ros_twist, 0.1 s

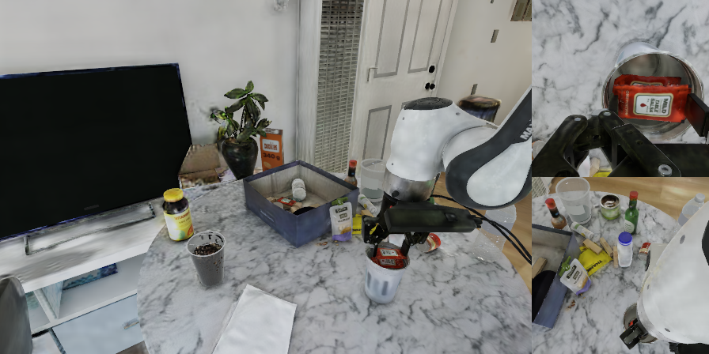R 445 58 132, 5 -5 -100, 73 68 0, 64. Camera 268 608 587, 65 -62 -45, -70 -71 -2

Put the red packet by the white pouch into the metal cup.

twist: {linear: {x: 0.004, y: 0.002, z: 0.005}, angular: {x: 0.00, y: 0.00, z: 0.00}}
gripper: {position: 0.077}
